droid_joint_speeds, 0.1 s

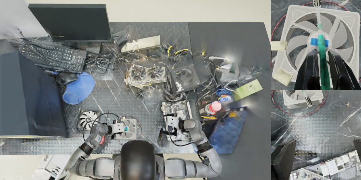R joints -2 -66 2 -24 28 22 62, 203 -143 116, 13 71 -70, 98 -18 -1, 79. L joints -3 57 -19 -31 -7 31 -54, 177 89 39, 9 -67 -74, -99 -14 1, 14. Camera 76 27 1081, 32 -1 -95, 1 -100 1

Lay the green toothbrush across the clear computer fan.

[0.00, 0.00, 0.00, 0.00, 0.00, 0.00, 0.00, 0.00, -0.01, 0.02, 0.03, -0.04, -0.02, 0.04, -0.02, 0.66]
